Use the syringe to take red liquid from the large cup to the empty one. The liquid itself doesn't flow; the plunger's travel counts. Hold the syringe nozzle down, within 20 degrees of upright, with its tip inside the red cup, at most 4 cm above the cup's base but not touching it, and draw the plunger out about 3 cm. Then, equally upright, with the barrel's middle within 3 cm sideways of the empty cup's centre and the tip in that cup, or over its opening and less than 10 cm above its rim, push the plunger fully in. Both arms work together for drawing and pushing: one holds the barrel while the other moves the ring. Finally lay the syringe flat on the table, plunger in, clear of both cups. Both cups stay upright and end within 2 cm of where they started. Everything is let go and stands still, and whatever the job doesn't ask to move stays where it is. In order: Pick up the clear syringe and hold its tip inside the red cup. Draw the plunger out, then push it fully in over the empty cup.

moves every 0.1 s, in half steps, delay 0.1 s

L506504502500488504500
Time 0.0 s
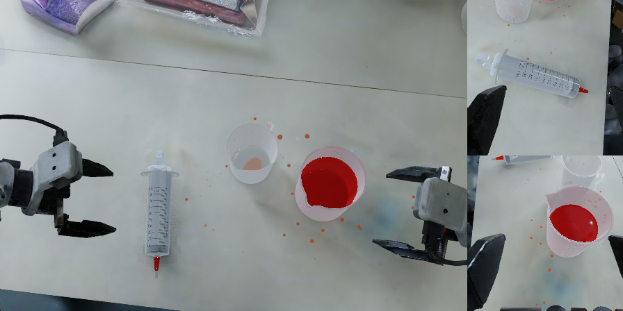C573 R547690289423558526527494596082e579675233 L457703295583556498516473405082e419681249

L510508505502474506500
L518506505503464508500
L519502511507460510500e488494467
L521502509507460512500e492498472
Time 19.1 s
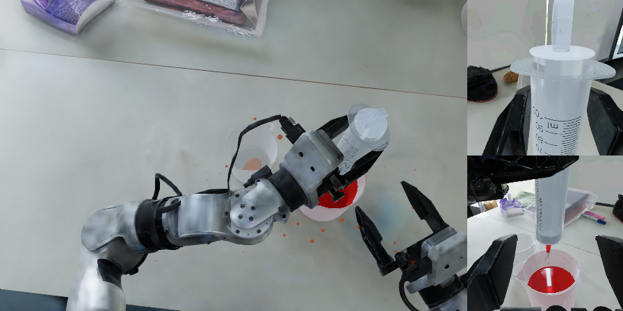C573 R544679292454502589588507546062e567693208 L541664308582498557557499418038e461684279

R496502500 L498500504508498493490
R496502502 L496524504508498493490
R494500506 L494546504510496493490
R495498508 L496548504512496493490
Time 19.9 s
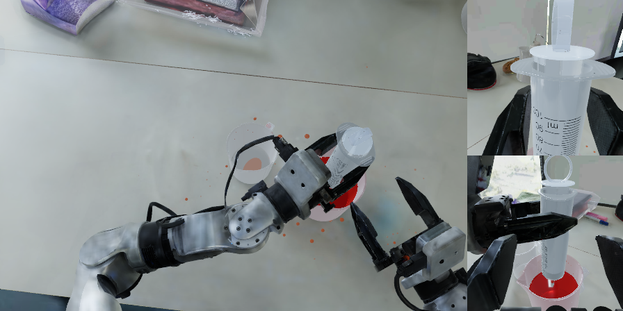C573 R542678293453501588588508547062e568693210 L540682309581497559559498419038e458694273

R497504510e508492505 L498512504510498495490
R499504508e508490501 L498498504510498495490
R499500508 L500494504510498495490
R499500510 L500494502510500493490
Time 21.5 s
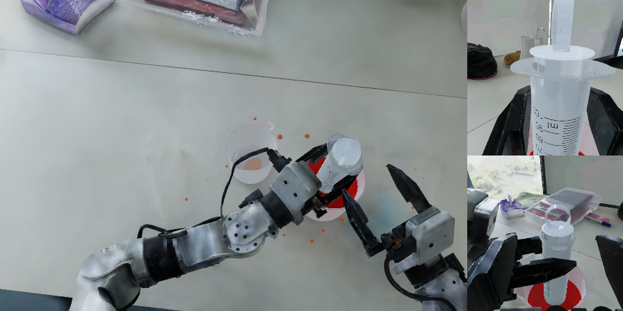C573 R540679297453502588588508547062e570692214 L540691309581495559559499419038e457699268

L500478502508498495490
L502478500508500495490
L502478500508500495490
L502478500508500495490
L502478500508500495490
L502478500508500495490
L502478500508500495490
L502478502508500495490
L502478502508500495490
L500482502506500498490
L500482502
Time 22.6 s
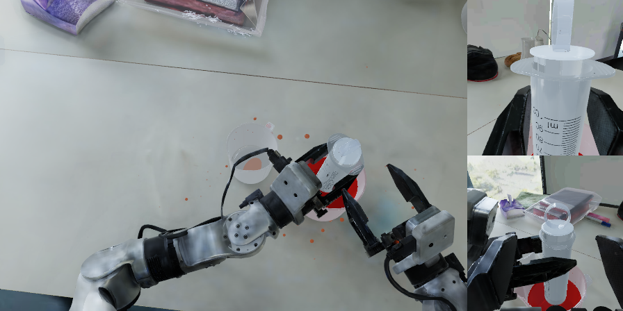C573 R540679297453502588588508547062e570692214 L540691309581494559559500419038e457699268

L500484502
L500484502
L500482502
L500482502
L500482502
L500482502
L500482502
L500486502
L500492502
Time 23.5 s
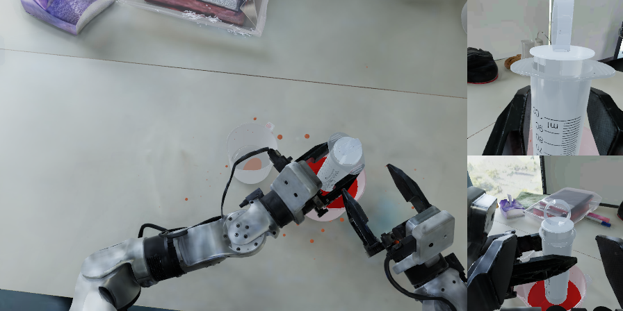C573 R540679297453502588588508547062e570693214 L540689309581492559559500419038e457699268

L500496500
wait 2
R493500516
R484498533
R481500541
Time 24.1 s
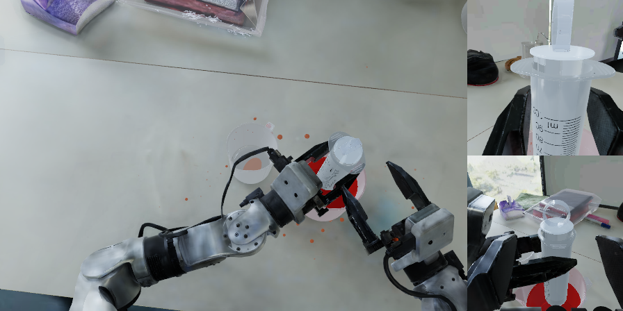C573 R539678300453500588588507547062e571693217 L540689309581492559559501419038e457699269

R483506541496502500496
R484508535496502500491
R486508531496500500493
R489508523496500500493
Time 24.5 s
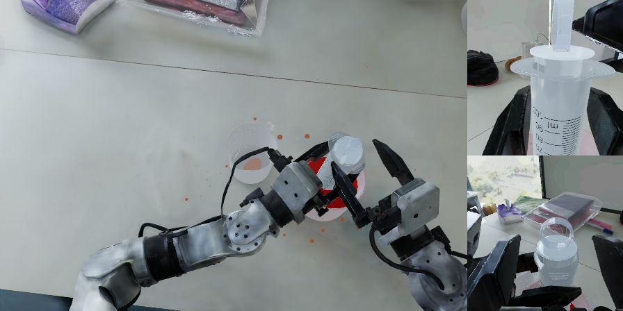C573 R536677307453501588588508547054e572693225 L540689309581492559559501419038e457699269

R493504518498500500495
R497504510
R498502506
R500500502500502498460
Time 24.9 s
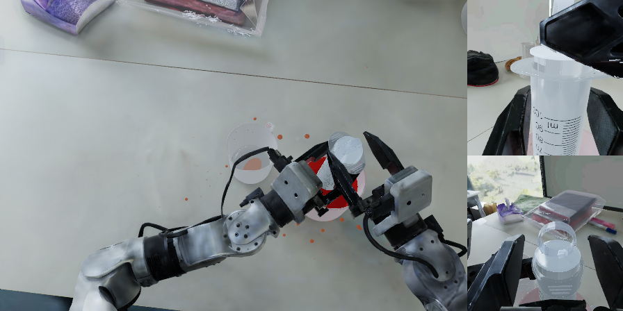C573 R535678309453502588588509547049e572693228 L540689309581492559559501419038e457699269

R500498502502502498460
R500498500502500500465
R500498500502500500466
R500498500502500500466
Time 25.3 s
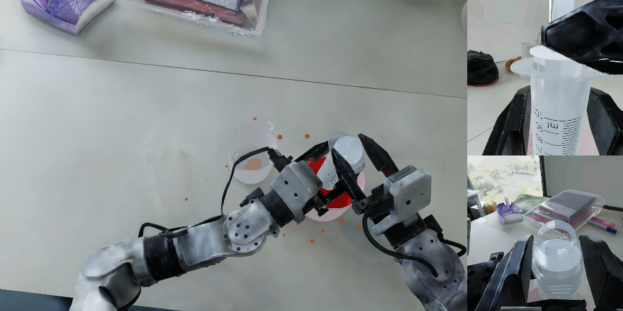C573 R535678309453502588588509547035e572693228 L540689309581492559559501419038e457699269

R500488502
R502476502
R502464502
R502458502 L500504500
R502452502504502502468 L500508500
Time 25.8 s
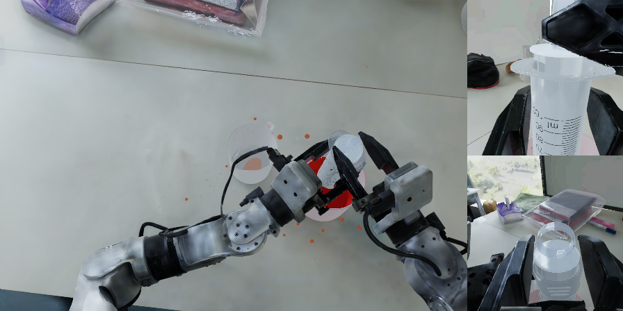C573 R535675309453504588588508547032e573691230 L540688309580490559559501419038e458699269

R502450502504500502468 L500508500
R502462500504500504472 L500506500
R502476500502500504472 L502508500
R502486500504500504472 L502510498
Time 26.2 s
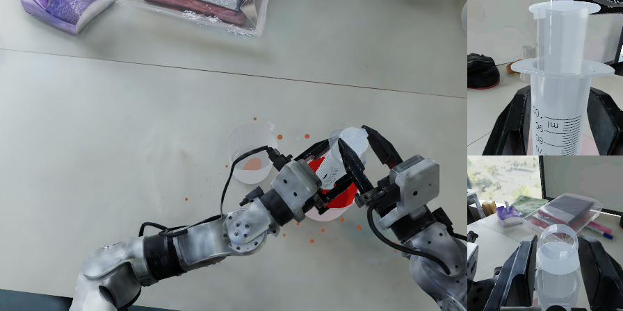C573 R535671309453504588588508546029e575688232 L540688309580490559559501419038e458699269

R500486500 L500508500
R500486502 L500508500
R500488500 L500508500
R500488502 L500508500
R500488502 L500508500
R500488500 L500508500
R500488500 L500508500
R500488500 L500508500
R500488500 L500506500
R500488500 L500506500
R500488500 L500506500
R500486500 L500506500
R500488500 L500506500
R500488500 L500506500
R500488500 L500504500
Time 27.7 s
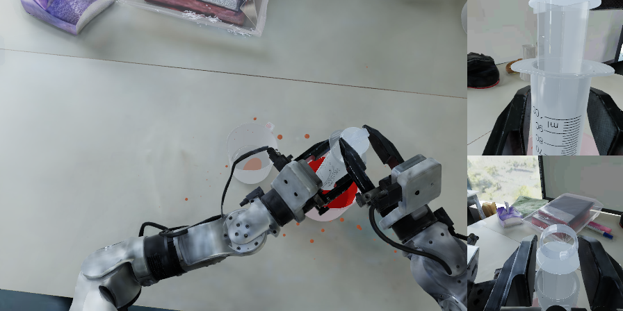C573 R535671309453504588588508546029e575688233 L540688309580491559559501419038e458699269

R498488500
R498488500
R500488500
R500488500
R500488500
R500488500
R498488500
R498482500
R500476500
R500480500
R500488500
R498494500
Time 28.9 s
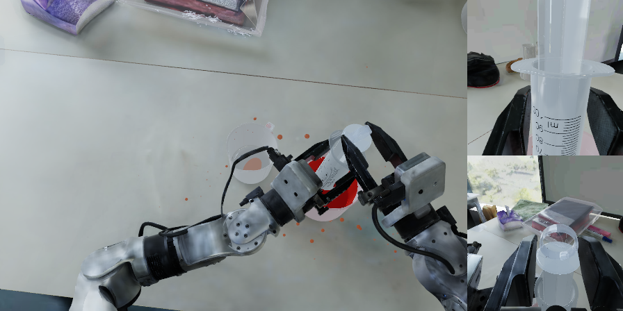C573 R536668310453503588588508547029e575687233 L540688309580491559559501419038e457699269

R498496500
R498496500
R498496500
R498496500
R498496500
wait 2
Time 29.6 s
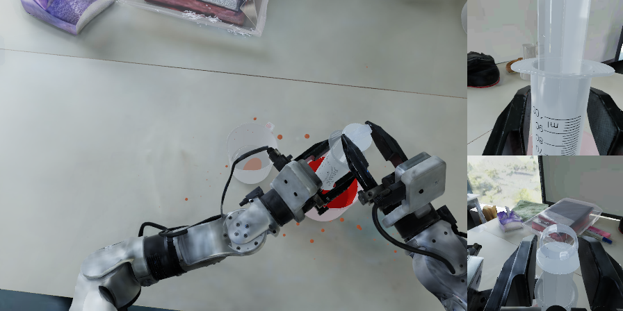C573 R535668310453502588588508547029e575687234 L540688309580491559559501419038e458698269

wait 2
R500484500 L502480500
R502468500 L502458500
R502446502 L502430500
R504434502 L504414498
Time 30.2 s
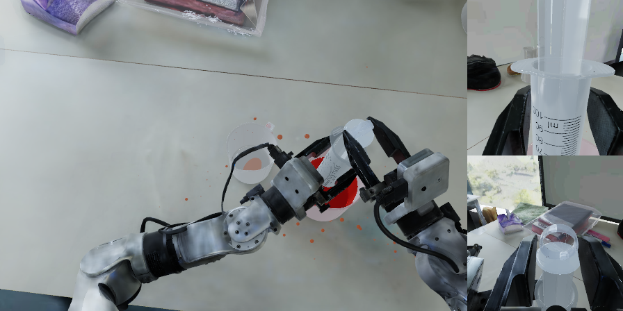C573 R535660310453501588588506547029e577680236 L540681310580491560560502420038e458694272

R504422504 L502400498
R506416506494500502490 L502394498
R483424515492496503490 L478402505498498498490
R462440525490492505490 L457416515498494498490
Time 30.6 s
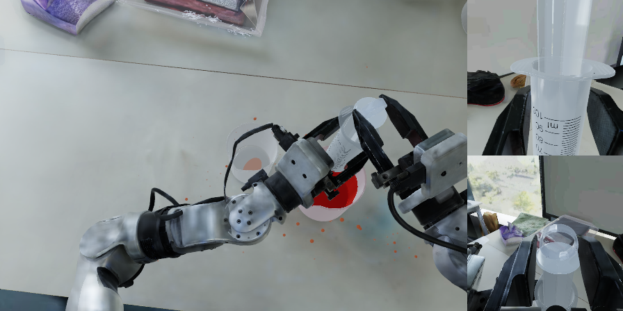C573 R534644310452500588588503548029e578671242 L539665311579491560561502421038e458688277

R442476532490490505490 L439450520498492498490
R432508536488488503490 L429474525498492498490
R438522532488490501490 L437486520498492496490
R434522532492488499490e462508561 L437486520500492496490e461508487
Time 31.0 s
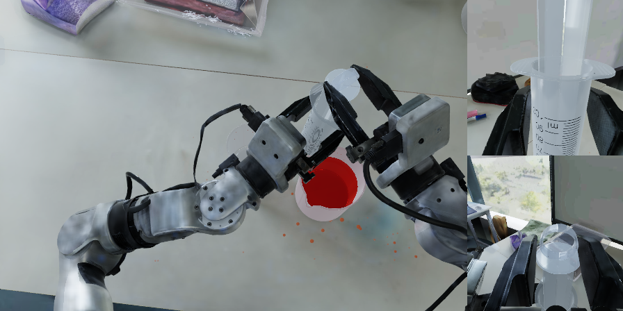C573 R523638315447500585584506553029e573665254 L527661316575493565566501425038e452684277

R430520533494488498490e456512563 L431486525502490494490e459510483
R436516530496490498490 L435484522504492494490
R443526524496490498490 L447494515506494494490
R451538521496492498490 L455506515504494494490
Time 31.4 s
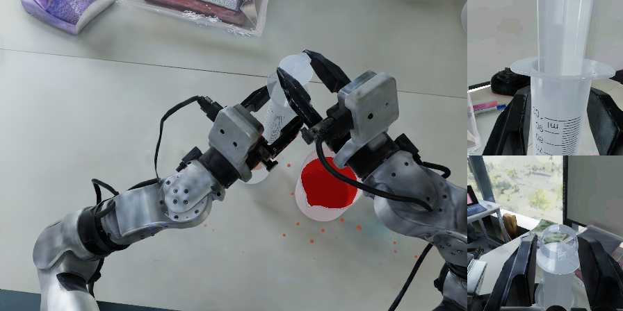C573 R512640320441501581581507558029e567667263 L516663320571495570570500429038e445686274

R455538519498492498490 L461508513506496494490
R465530514500494498490 L469498510508496495490
R479528509e481528513 L482500505508498495490
R490530505e486532507 L494502500508500495490
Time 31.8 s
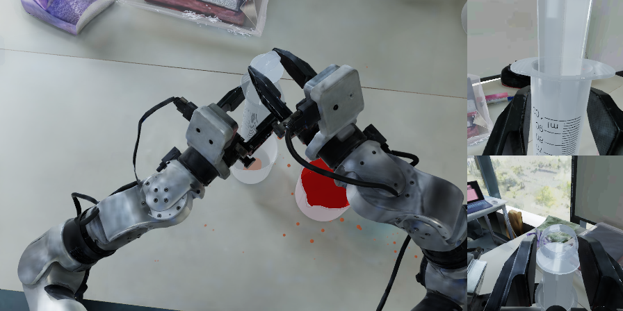C573 R506645322439502579579507561029e564670266 L510668322568495573573499431038e440689270

R498530502 L500502498508502495490
R500524502 L504496498508502495490
R498522502 L504494498506502496490
R498522502 L502496498506502496490
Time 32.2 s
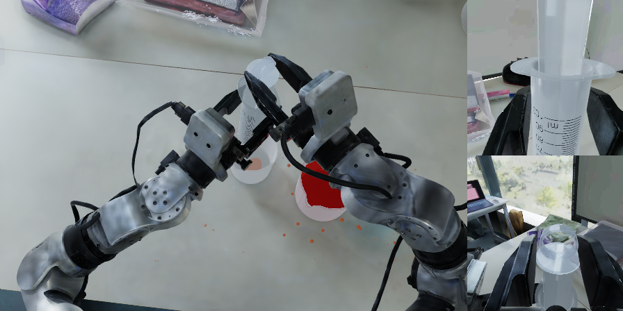C573 R506649322438502579579507561029e563674266 L510672322568495573573500432038e440691268

R498524502 L502496498506502496490
R498522502 L502496498506502494490
R498516502 L502490498506502496490
R496510502 L502484498506502496490
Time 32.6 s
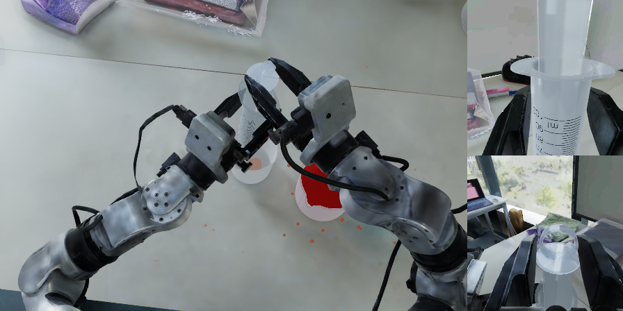C573 R506651322438502579579507561029e563675265 L510674322568495573573499432038e440692268

R496508502 L502482498506502496490
R498508502 L502482498506502496490
R498508502 L502480498506502496490
R498508502 L502482498506502496490
R498508502 L502482498506502496490
R496508502 L502482498506502496490
R498508502 L502482498506502496490
R498508500 L502482498506502496490
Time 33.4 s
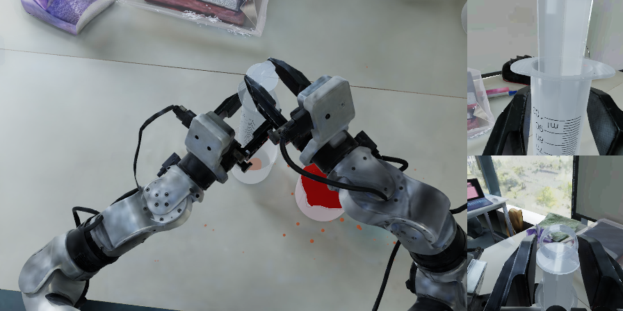C573 R506651322438502579579507561029e563676265 L510674323568494573573499432038e440692267

R498508500 L502482498506502496490
R498508500 L502482498506502496490
R498508500 L502482498506502496490
R498508500 L502482498504502496490
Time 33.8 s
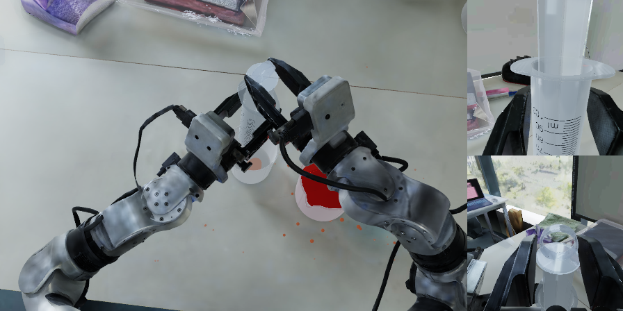C573 R506651322439502579579507561029e563676265 L510674323569494573573500431038e440692267

R498508500 L502482496504502496490
R498508500 L502484496504502496490
R498508500 L502482498506502496490
R498506500 L502482498506502496490
R498506500 L502482498506502496490
R498504500 L502480496506502496490
R498506500 L502480496506502496490
R498506500 L502482496506502496490
R498504500 L502482496506502496490
R498504500 L502480496506502496490
R498504500 L502480496506502496490
R496520500 L502480496506502496490
R496536498 L502480496506502496490
R496546498 L502480496506502496490
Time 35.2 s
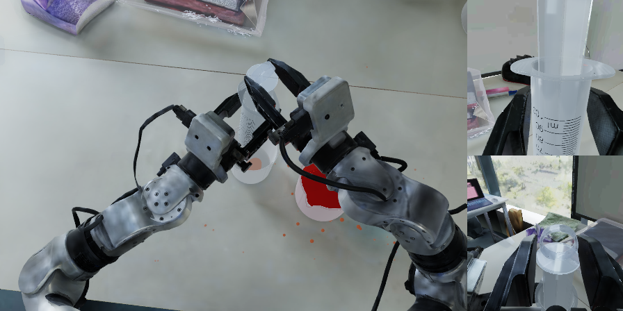C573 R506654322439502579579507561029e563678264 L510675323569495573573500431038e440693267

R496546496 L502480496506502496490
R496546496 L502480496506502496490
R496546496 L502480498506502496490
R496532498 L502482498506502496490
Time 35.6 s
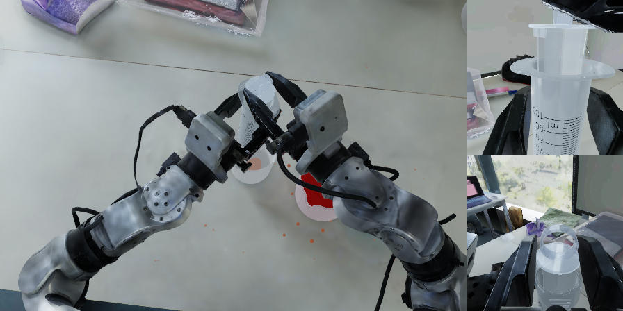C573 R505662322438502579579508561029e563683261 L510674323569494572573500431038e440693267

R498528498 L502484498
R498530500 L502486498
R498536498 L502486498
R496534498496500496490 L502482498502502494490
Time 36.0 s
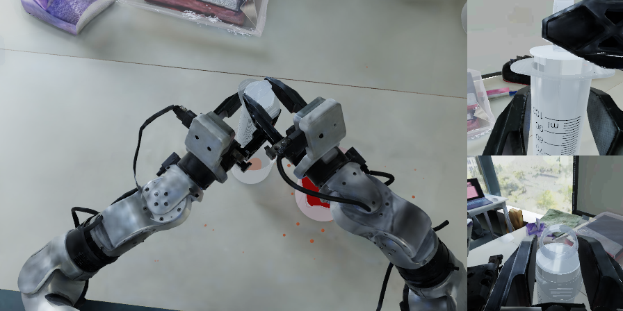C573 R505663322439498579579508561029e563686259 L510675323569495572572501431038e440692267

R496532498494498494490 L502480498504500494490
R496530498491498493490 L502480498504500494490
R496530498491498493490 L502480498504500494490
R496530498491498493490 L502480498504500494490
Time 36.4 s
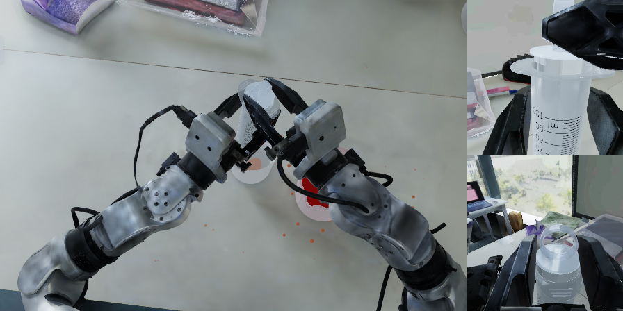C573 R505663322439497579579508561029e563686259 L510675323569495573573501431038e440692267

R496530498491498493490 L502480498504500494490
R496530498491498493490 L500480498504500494490
R496522500491498493490 L500480498504500494490
R498516500491498493490 L502480498504502494490
R498508500491500493490 L502480498504502494490
R500504500492500495490 L504482496504502494490
R500506500492500495490 L504484496
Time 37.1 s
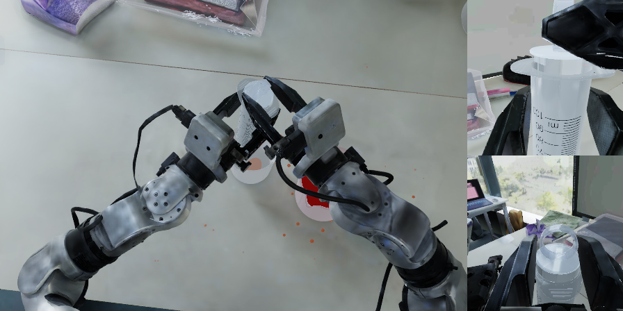C573 R505662322438499579579507561029e563685260 L510674323568493573573500431038e440692267

R500510500494500496490 L504486498
R500512500 L502488498
R500512500 L502490498
R500512500 L504490498
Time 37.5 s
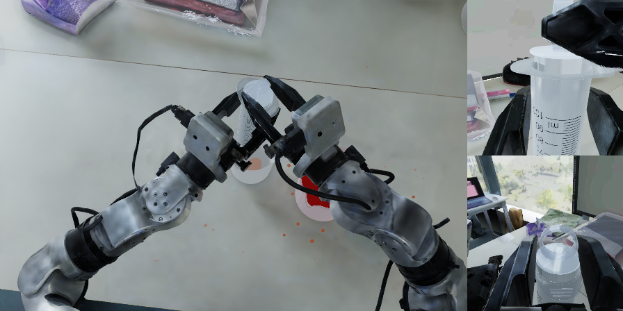C573 R505662322438500579578507562031e563685261 L510673322569493572572500431038e440692267

R500512500 L504490498
R500512500 L504490498
R500512500 L502490498
R500512500496500496534 L502490498
R500512500496500496534 L502490498
R500510500496500496527 L502490500
R502500502500500500507 L493502509498494502490
R504498502 L493506509498494502490
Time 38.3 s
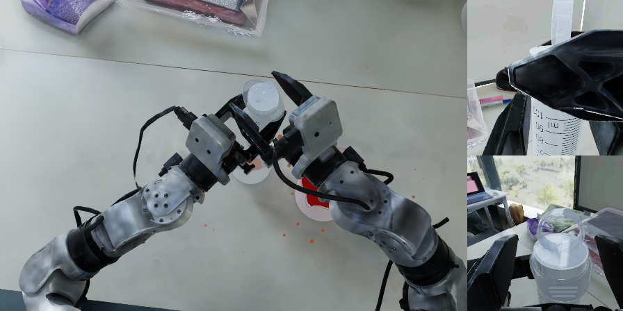C573 R504664322438503578578508562061e563685261 L511671321571489570570500429038e440692268

R504496502 L493508509496496502490
R506498502 L493506509
R523486480 L493506509
R539472459 L493508509498496502490
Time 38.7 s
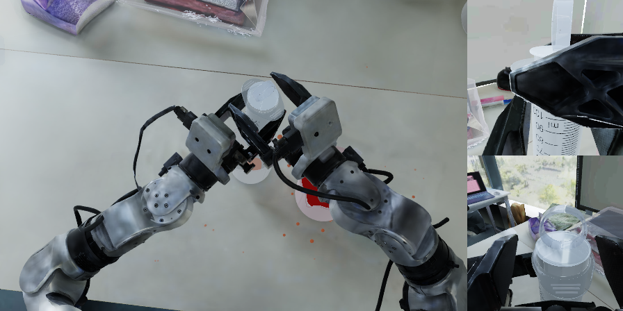C573 R505664321437503578578508562061e564684259 L511671321571490570570500429038e440692268

R537468453 L493508509498494502490
R543476453 L490490507494494506490
R555484452502502498500 L488470505491494509490
R561486454 L488462503487496511490
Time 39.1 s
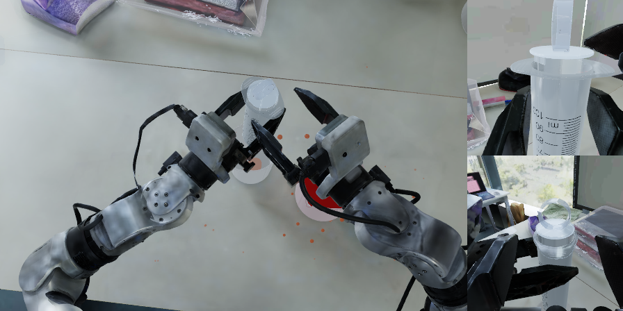C573 R514662313438505579579508561061e570683252 L511667321570491570571501429038e440689269

R559494458502498496500 L470474504479494515490
R566506468502498494500 L450486503471494522490
R557506478504500494500 L452496503473494518490
R553504487506504494500 L446520504473494518490
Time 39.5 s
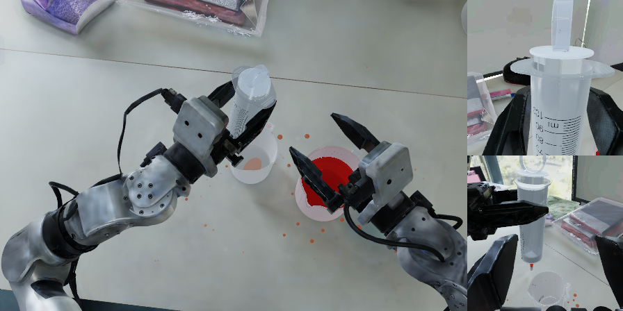C573 R525663306437506577577507563061e575683240 L505661320570507571571500430038e435680271

R553508489505504492500 L432542508469492520490
R550512491503504492500 L429544511473492520490
R546508493503504492500 L430546507471494518490
R544508493502504494500 L426548507471494520490
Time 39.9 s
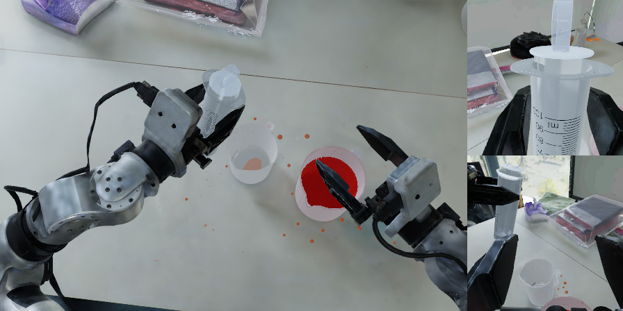C573 R532666303436507577577504563061e576684234 L495668320567525570573499431038e429674268

R540510495502506494500 L428544509473492518490
R534508498502506494500 L426546507471492518490
R528506498502504496500 L422550505469492520490
R524504498 L428544507473492518490e489488489
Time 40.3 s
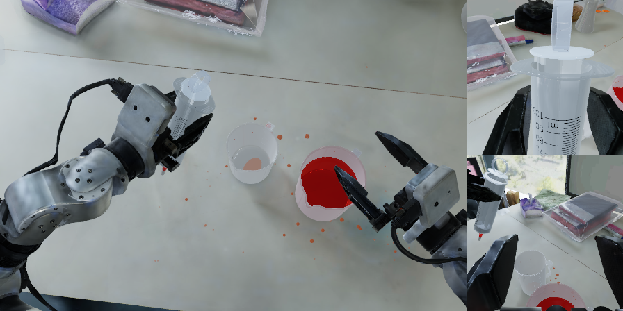C573 R536667302437509577578503563061e576685231 L485674320562541567574498433038e425671265

R518502501 L430548507471492520490e496492494
R512498503 L426552507469490522490
R506498504 L430546509475488522490
R506500504 L436554506471490522490
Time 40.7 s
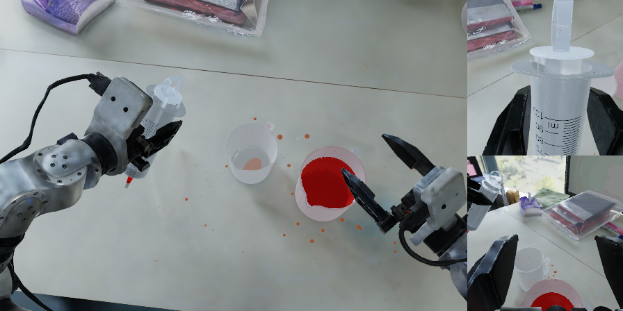C573 R537668302437508577578503563061e576685230 L475682320556559559575496434038e424668264

R506500504 L434564506468490526490
R506500502 L444550506475488522490
R506500502 L446560504473488524490
R506500502 L450568501469490524490
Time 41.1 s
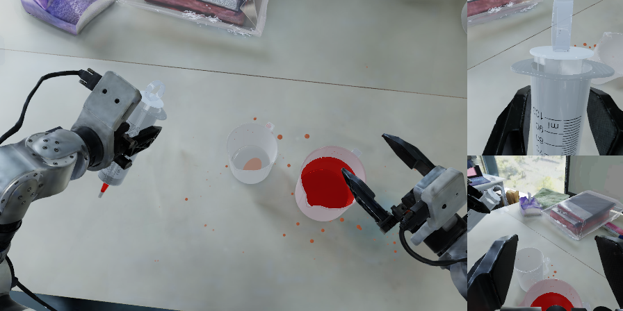C573 R537668302437508578578503563061e576685230 L469689320548571552576496435038e426665266

R506498504 L444580504464488530490e515480517
R506500504 L442586502462488533490e519478521
R504500502 L444586500462488533490
R504500502 L442586500464486532490
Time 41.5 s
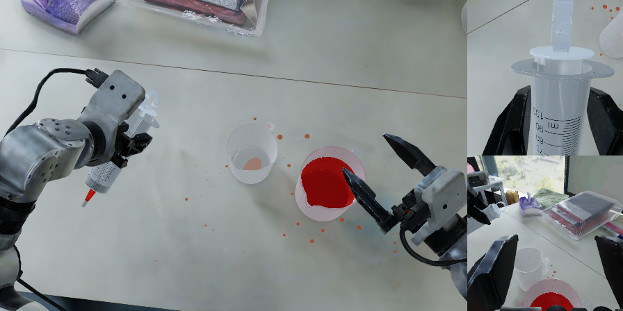C573 R538667302438508578578503562061e576685230 L463703320532588535578496437038e430663270

R504500502 L444578498466486530490
L446568500470486528490
L448562501474488526490
L450562499476488526490
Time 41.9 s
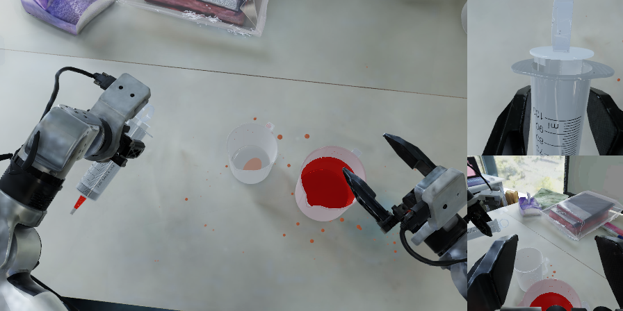C573 R538668302438508578578503562061e576685230 L459714320520596521579496439038e435664274

L456560503483490521490
L462558502489490515490
L468552504497490510490
L474546502499492508490
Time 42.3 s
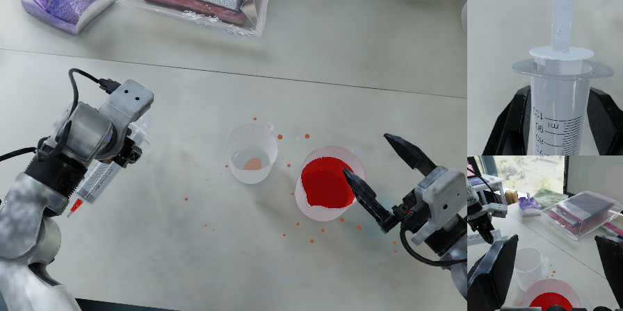C573 R538667302438508578578502562061e576685230 L457724320514598513580497441038e439666277

L478534503500492506490e502506500
L480524505500492506490e502500502
L482516497498492504490
L480506499498492504490
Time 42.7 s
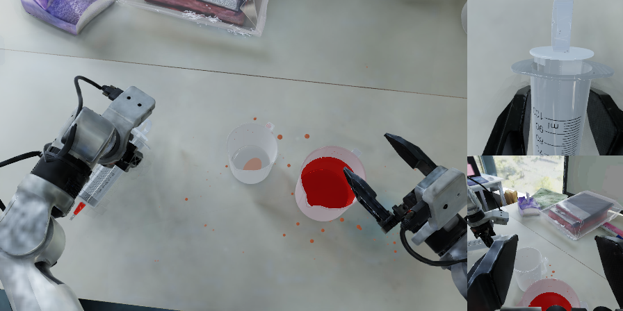C573 R538667302438508578579502562061e576685229 L456729320512598514581498441038e440668277

L482502499498494502490
L480502497498492504490
L482500501500494504514
L482500501500492504513
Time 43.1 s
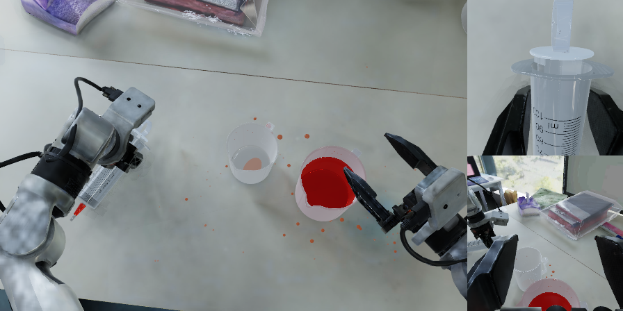C573 R538667302438508578579502562061e576685229 L456729320512598514581498441045e440668278

L480500499498492504509
L480500499498492504500
L482500499498492504500
L482500499500492504500
L478472495502492502507
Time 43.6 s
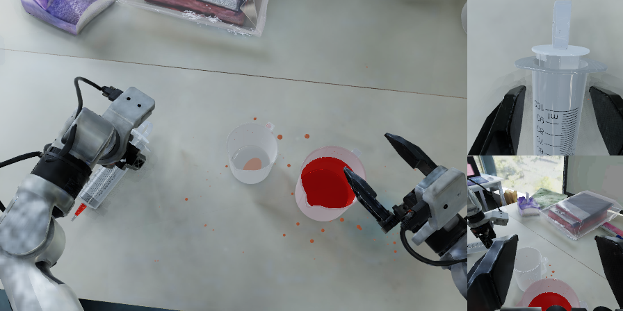C573 R538667302438508578579502562061e576685229 L456729320512598514581498441050e439667277

L477444491506494498507
L479432487508494495512
L487440487510496493509
L489450489510496495505
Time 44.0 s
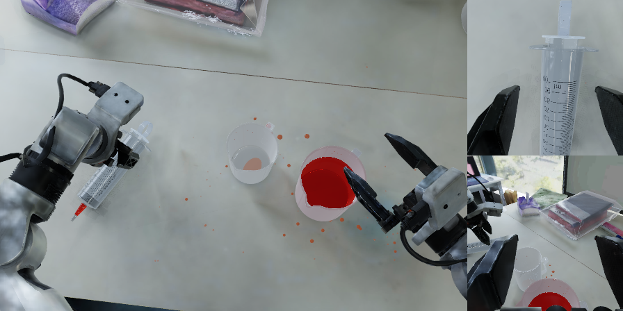C573 R538667302438508578579502562061e576685229 L454719319515597519581499442064e435663274

L489458491508494495500
L491470493504494498500
L490476495504494496500
L486478495504494498500
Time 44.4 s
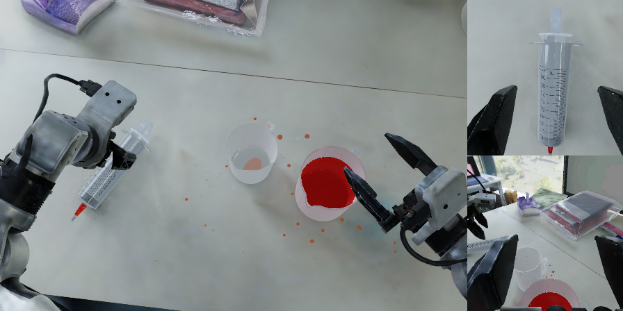C573 R538667302438508578579502562061e576685229 L454713318518596523581499441064e431661271

L486480495506494498500
L488484493504494498500e485482483
L488484495504494496500e487480483
L486488495502494496500
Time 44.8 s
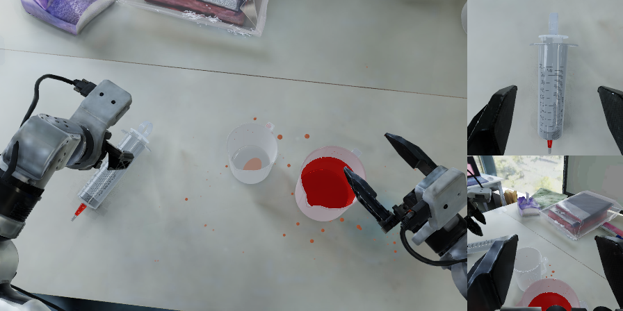C573 R538667302438508578579502562061e576685229 L453709317521594527581499441064e429659269

L486492493502494498500
L488494495502494500500
L488496499500492500500
L488500501498492500500
